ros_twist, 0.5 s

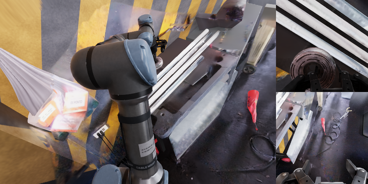R 376 -311 396, 46 -2 -89, 1 -100 3, 88. L 685 421 93, -1 -1 -100, -95 -30 1, 44. Camera 72 8 736, 44 48 -76, 49 -84 -24

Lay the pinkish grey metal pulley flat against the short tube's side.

right_twist: {linear: {x: 0.000, y: 0.000, z: 0.000}, angular: {x: 0.00, y: 0.00, z: 0.00}}
right_gripper: {position: 0.088}
left_twist: {linear: {x: 0.000, y: 0.000, z: -0.001}, angular: {x: 0.00, y: 0.00, z: 0.00}}
left_gripper: {position: 0.004}
